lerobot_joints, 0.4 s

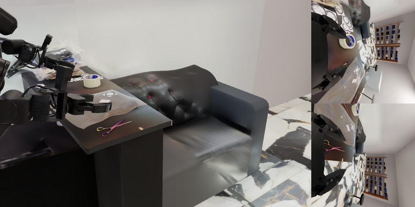R joints 26 -10 -51 -160 -33 58 37, 373 -319 494, 92 30 -26, 31 -95 1, 103. L joints 72 68 57 -150 81 16 22, 409 247 444, 84 -32 -44, -33 -94 5, 103. Camera 52 -1306 944, 43 80 -41, 88 -48 0
{"right_j1.pos": 26.0, "right_j2.pos": -10.1, "right_j3.pos": -50.7, "right_j4.pos": -160.1, "right_j5.pos": -33.2, "right_j6.pos": 57.7, "right_j7.pos": 36.8, "right_grip.pos": 100, "left_j1.pos": 72.3, "left_j2.pos": 67.8, "left_j3.pos": 57.2, "left_j4.pos": -150.3, "left_j5.pos": 80.5, "left_j6.pos": 16.1, "left_j7.pos": 21.8, "left_grip.pos": 100}

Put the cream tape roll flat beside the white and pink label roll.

{"right_j1.pos": 26.0, "right_j2.pos": -10.1, "right_j3.pos": -50.7, "right_j4.pos": -160.1, "right_j5.pos": -33.2, "right_j6.pos": 57.7, "right_j7.pos": 36.8, "right_grip.pos": 100, "left_j1.pos": 77.6, "left_j2.pos": 87.2, "left_j3.pos": 65.0, "left_j4.pos": -131.1, "left_j5.pos": 90.7, "left_j6.pos": 17.8, "left_j7.pos": 23.9, "left_grip.pos": 100}
